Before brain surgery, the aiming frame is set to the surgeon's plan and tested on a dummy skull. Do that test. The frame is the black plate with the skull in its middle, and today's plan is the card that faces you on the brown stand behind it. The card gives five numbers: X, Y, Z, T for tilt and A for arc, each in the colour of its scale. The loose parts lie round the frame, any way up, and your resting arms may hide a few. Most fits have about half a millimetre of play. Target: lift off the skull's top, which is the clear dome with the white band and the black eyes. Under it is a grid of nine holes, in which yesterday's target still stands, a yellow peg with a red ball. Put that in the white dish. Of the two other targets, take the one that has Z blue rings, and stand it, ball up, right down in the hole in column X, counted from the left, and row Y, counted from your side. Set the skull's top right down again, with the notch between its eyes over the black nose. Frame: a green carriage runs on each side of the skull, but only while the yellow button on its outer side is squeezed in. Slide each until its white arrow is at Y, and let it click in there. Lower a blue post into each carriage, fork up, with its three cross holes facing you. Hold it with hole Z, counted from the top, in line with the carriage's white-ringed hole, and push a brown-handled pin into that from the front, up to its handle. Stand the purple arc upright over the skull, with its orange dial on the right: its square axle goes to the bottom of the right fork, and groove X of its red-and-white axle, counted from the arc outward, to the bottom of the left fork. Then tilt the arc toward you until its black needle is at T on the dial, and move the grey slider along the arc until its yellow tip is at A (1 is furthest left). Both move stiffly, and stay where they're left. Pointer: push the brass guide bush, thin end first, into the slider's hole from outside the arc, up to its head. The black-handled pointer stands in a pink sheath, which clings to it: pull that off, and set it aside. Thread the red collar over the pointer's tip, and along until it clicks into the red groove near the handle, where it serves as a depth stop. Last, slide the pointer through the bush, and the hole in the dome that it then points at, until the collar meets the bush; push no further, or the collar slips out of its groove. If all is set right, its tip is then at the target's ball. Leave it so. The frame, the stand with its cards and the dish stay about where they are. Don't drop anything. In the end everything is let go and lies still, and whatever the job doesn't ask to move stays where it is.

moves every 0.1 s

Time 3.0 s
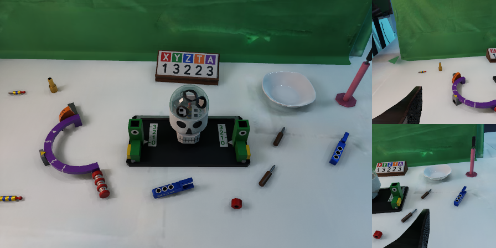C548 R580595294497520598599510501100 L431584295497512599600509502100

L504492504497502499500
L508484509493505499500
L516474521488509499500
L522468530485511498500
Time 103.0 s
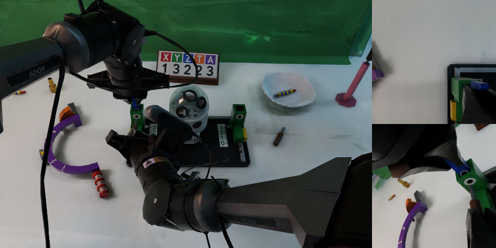C548 R478622350466538586576565501010 L478613366499592539600500501008

R500501505
R500500503
hold
hold
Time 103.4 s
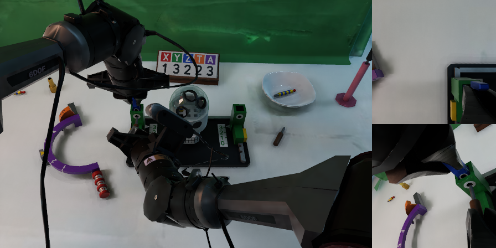C548 R478622351466538586576565501010 L478613366499592539600500501008

hold
R499500501
R499500502
R499500503
R500500503
R500500503
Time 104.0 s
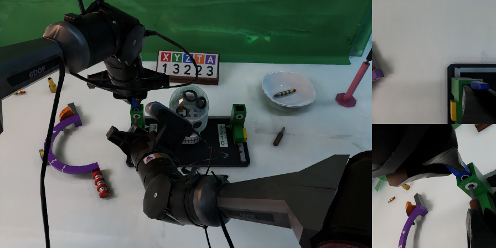C548 R478622351466538586576565501010 L478613366499592539600500501008

R500500503
R500500504
R500501504
R500500502
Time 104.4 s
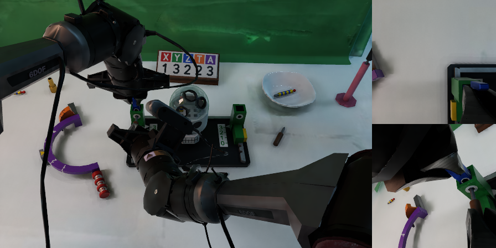C548 R478622353466538586575566500010 L478613366499592539600500501008

hold
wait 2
R500500501
R500500502
R500500503
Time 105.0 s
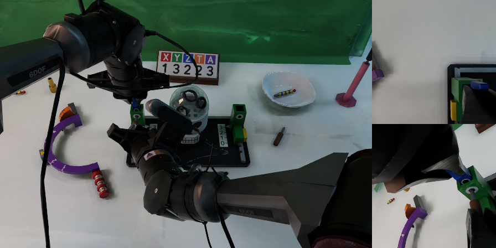C548 R478622353466538586576565501010 L478613366499592539600500501008

R500500504
R500500504
R500500503
R500500502
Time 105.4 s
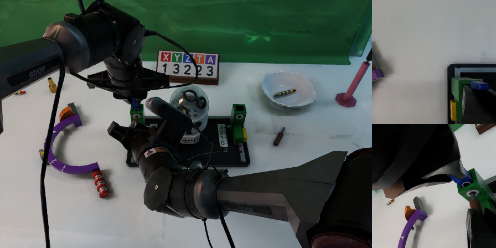C548 R478622354466538586576565501010 L478613366499592539600500501008

hold
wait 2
R500500503
R500500506
R500500508
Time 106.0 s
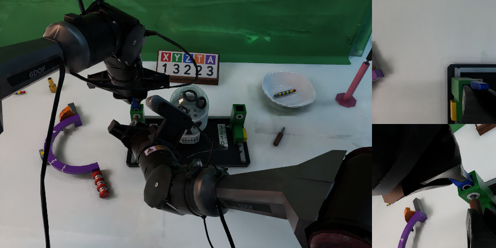C548 R478622356466538586576565501010 L478613366499592539600500501008

R499500509
R500500506
R500500502
hold
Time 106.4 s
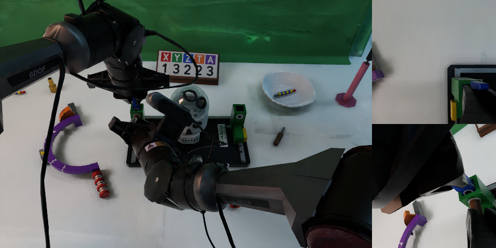C548 R478622357466538586576565501010 L478613366499592539600500501008

hold
R500500501499500500514 L500500500500500500514
R500500501499500500511 L500500500500500500511
R500500501500500500507 L500500500500500500507
hold
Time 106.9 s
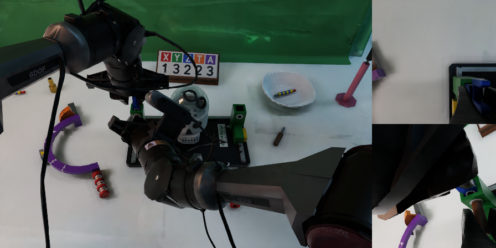C548 R477622357465539586576565502020 L477613366499592539600501501018

hold
L501499501
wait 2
R503496490 L502490501
R506492481 L502481500
R509486476499501503500 L501474500
R509481474498501506500 L500469500
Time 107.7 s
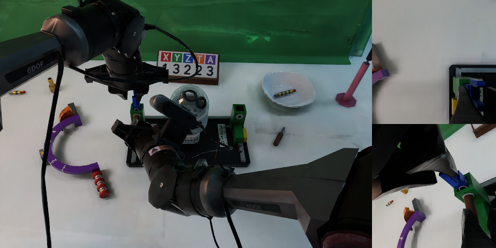C548 R480620353466539586576565500020 L477609366498592539600502501018

R511476481494502512508 L501476499
R513474487491502516508 L501485499
R515477491487502518500 L501493499
R518483493484501518500 L502495500
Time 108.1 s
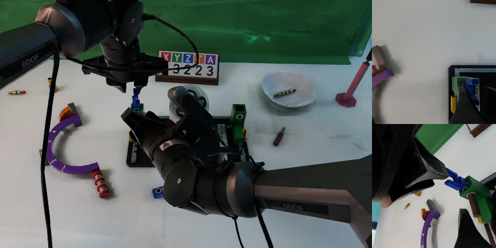C548 R484612349462541583562578491027 L477605366498592539600502501018

R522491493481501516500 L502495500
R524498492480501514500 L502495500
R524505490479500511500 L501496500
R524509489478499510500 L501496500
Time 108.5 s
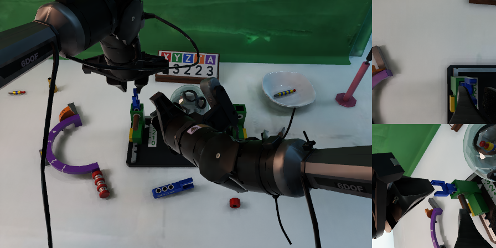C548 R491610348457549576549583474027 L477605366498592539600502501018

R523512487477499508500 L501497500
R523514486476499507500
R521516484476498506500
R520517483476498506500
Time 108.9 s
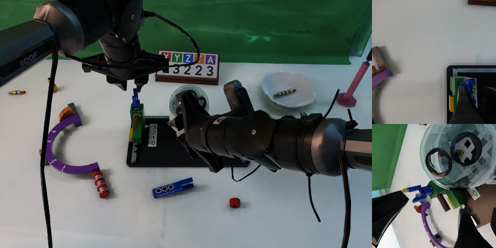C548 R499614345452564560541577451027 L477604366499592539600501501018

R518517481476499507500
R516515480475499508500
R513514480475499507500
R512513479475498507500
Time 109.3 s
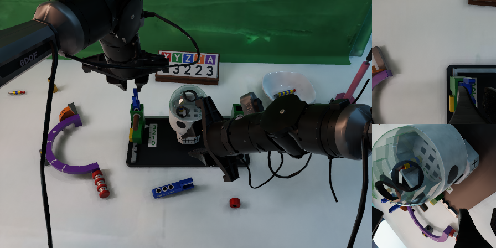C548 R505619339446574541534564431027 L477604366499592539600501501018

R509512480475499506500
R507510482476498506500
R506510483476499506500
R505509483475499506500
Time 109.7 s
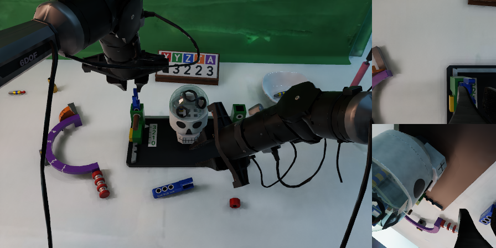C548 R508622335441578522530546416027 L477604366499592539600501501018

R503508483475499505500
R502507485476500505500
R501504488482500503500
R501504489482500503500
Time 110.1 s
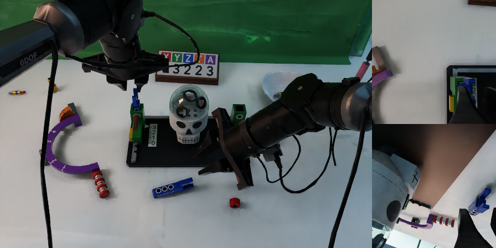C548 R509624332438578506527529408027 L477604366499592539600501501018

R500505489480500503500
R500504491483500502500
R500505491482500501500
R499505491480500501500
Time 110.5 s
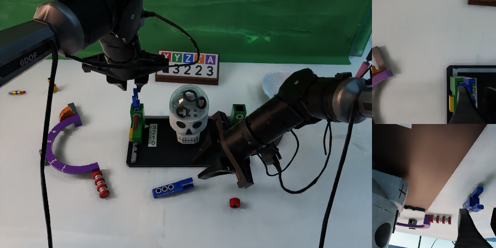C548 R509626331435576492525511404027 L477604366499592539600501501018

R499504492483500501500
R500502492489500501500
R500500493495499500500
R500499495497499500500
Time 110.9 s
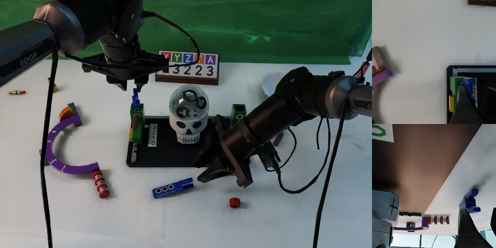C548 R509627330435575485524502403027 L477604366499592539600501501018

R500499495
R500499495
R500499496
R500500498
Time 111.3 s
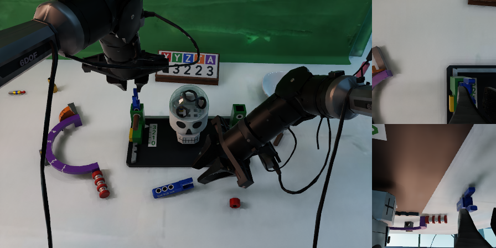C548 R509627329435574483525500403027 L477604366499592539600501501018

hold
hold
hold
R493507498
R486514496
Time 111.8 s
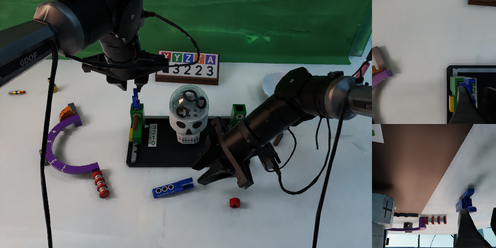C548 R508628329435574483525499403027 L477604366499592539600501501018

R482518496501500501500
R480518496
R483513497
R487511497
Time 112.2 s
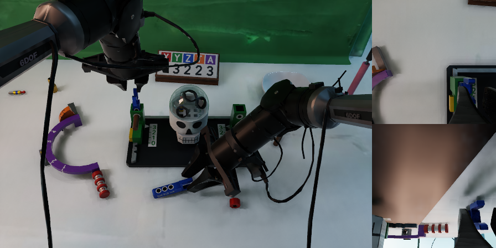C548 R504633328435574483525499403027 L477604366499592539600501501018

R492506498
R495504498
R497502499
R497502499
R497502498
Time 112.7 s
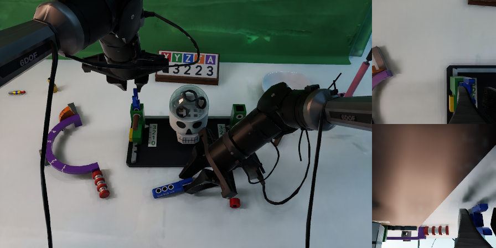C548 R503634328435574483525500403027 L477604366499592539600501501018

R497502498
R498502498500500500472
R499501498500500500472
R499501499500500500487
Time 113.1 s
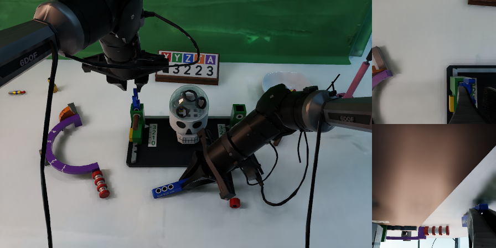C548 R502634327435574483525500403007 L477604366499592539600501501018

R500500499500500500493
R500500499500500500493
R500501499500500500493
R501495499
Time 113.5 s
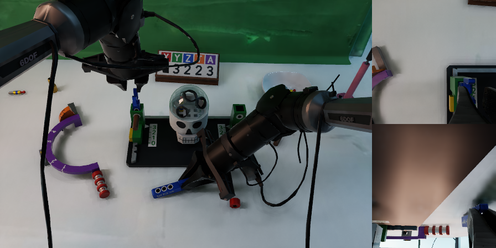C548 R502634327434574484524500403007 L477604366499592539600501501018

R501490500
R501483499
R501476500
R501479499
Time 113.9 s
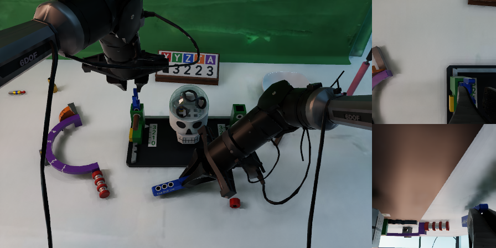C548 R502631327435574484524500403007 L477604366499592539600501501018

R500485500
R499490501
R499491502
R499491502
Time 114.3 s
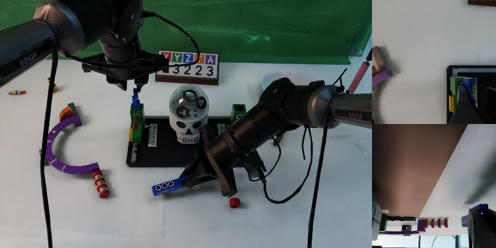C548 R502630327435574483524499403007 L477604366499592539600501501018

R499491502
R499493502
R500495502
R500498501
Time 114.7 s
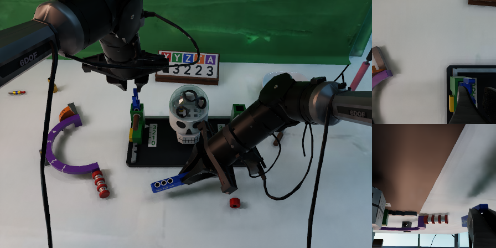C548 R502628327434574483525500403007 L477604366499592539600501501018

hold
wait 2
R508492500505497498493
R516485500510494496493
R522479498514491494493
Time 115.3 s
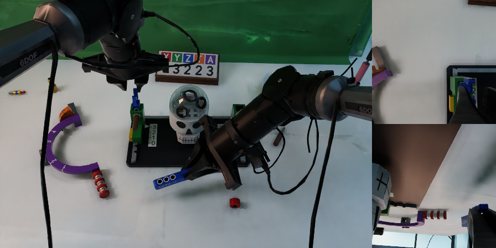C548 R504624327437576486529507404007 L477604366499592539600501501018

R526479496516489492493
R528481496518489491493
R527483497518488490493
R526484499519488490493
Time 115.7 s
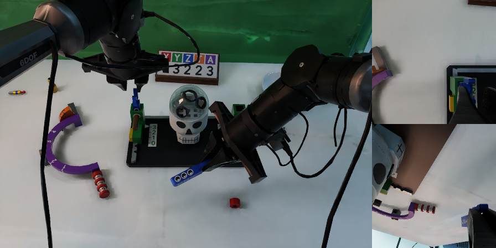C548 R511615326445583494542521412007 L477604366499592539600501501018

R524485501519488490493
R522487503519488490493
R521487505519488489493
R520488506519488489493
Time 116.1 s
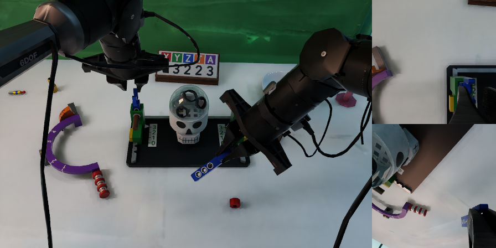C548 R518609326454588503555531422007 L477604366499592539600501501018

R520488507519488489493
R519488509519488489493
R518487511520488488493
R517487514520488488493
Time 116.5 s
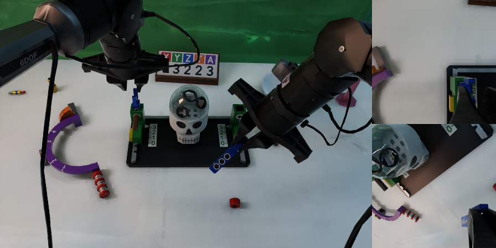C548 R525603329464592518570539440007 L477604366499592539600501501018

R516487516519488488493
R515487518519488487493
R513486520519488487493
R511484524520488487493 L506500491499502498500
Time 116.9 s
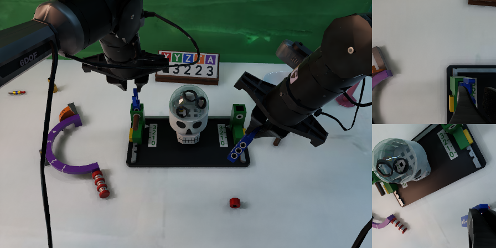C548 R530599333475592531582537456007 L477604366499592539600501501018

R509483527520488487493 L512501483498503497500
R506485528518489488493 L521503474497506495519
R504487527516489489493 L529505469496509493519
R502489526514490490493 L532506468496510493509
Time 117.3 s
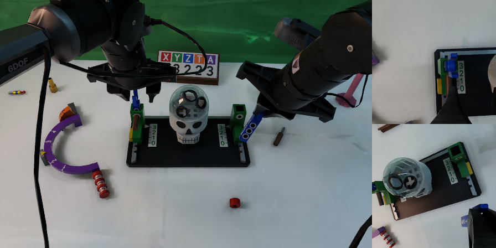C548 R534595340483588544590532471007 L483604357506593535600495495036

R500494526513491490493 L534507470497511493500
R499497527512491489493 L536509472498511493500
R498498527512491489493 L537510472499512492500
R497498521509493492493 L527508480499509494500
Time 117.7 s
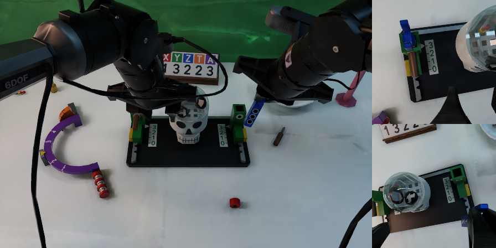C548 R535593347489585552595524482007 L494607348517594531598487484036

R495500523508492492493 L528507481500510494500
R494502527509492491493 L531508480500511493500
R494504531510491489493 L537510476500513492500
R494503524508492492493 L528508482500510494500
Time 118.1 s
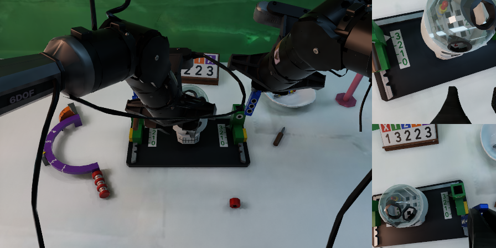C548 R535594354493582557598516489007 L503609341527592527594480473036

R493506525507492492493 L528508481501510494500
R492509528507492491493 L530509479501510494500
R491513532508491489493 L535511475501512492500
R492511525506493492493 L527508481501509494500
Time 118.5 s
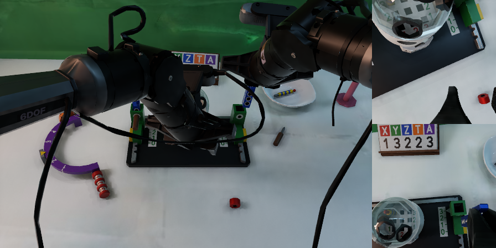C548 R534597362498579561600506496007 L513612334537590523589474463036

R493512517504494495493 L527510483502509494500
R493513511503495497493 L530512482503509493500
R494516510503496497493 L536516479503510493500
R495514508503496498493 L528515483502508495500
